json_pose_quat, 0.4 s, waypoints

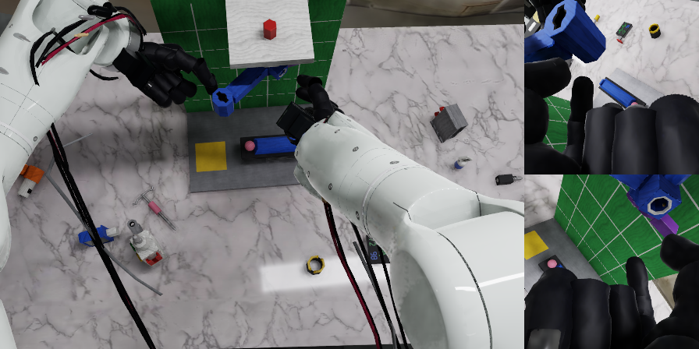R 556 -97 320, 97 24 -3, 2 1 100, 23, tips -14 -141 196, -4 -165 189, -30 -137 94, -13 -136 82, 2 -128 80. L 555 45 337, -28 -96 2, -2 -2 -100, 10, tips -25 158 180, -17 163 175, -29 139 85, -18 136 76, 1 130 70. Camera 165 -24 1124, 29 0 -96, -2 -100 0
{"right": {"position": [0.556, -0.097, 0.320], "rotation": [0.431, 0.442, 0.564, 0.549], "gripper": 0.023, "thumb": [-0.014, -0.141, 0.196], "index": [-0.004, -0.165, 0.189], "middle": [-0.030, -0.137, 0.094], "ring": [-0.013, -0.136, 0.082], "little": [0.002, -0.128, 0.080]}, "left": {"position": [0.555, 0.045, 0.337], "rotation": [0.106, -0.094, -0.693, 0.707], "gripper": 0.010, "thumb": [-0.025, 0.158, 0.180], "index": [-0.017, 0.163, 0.175], "middle": [-0.029, 0.139, 0.085], "ring": [-0.018, 0.136, 0.076], "little": [0.001, 0.130, 0.070]}}

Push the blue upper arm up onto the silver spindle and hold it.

{"right": {"position": [0.532, -0.134, 0.289], "rotation": [0.442, 0.405, 0.619, 0.507], "gripper": 0.027, "index": [-0.003, -0.165, 0.189]}, "left": {"position": [0.547, 0.041, 0.337], "rotation": [0.078, -0.067, -0.695, 0.712], "gripper": 0.000, "thumb": [-0.015, 0.164, 0.174], "index": [-0.013, 0.155, 0.169]}}
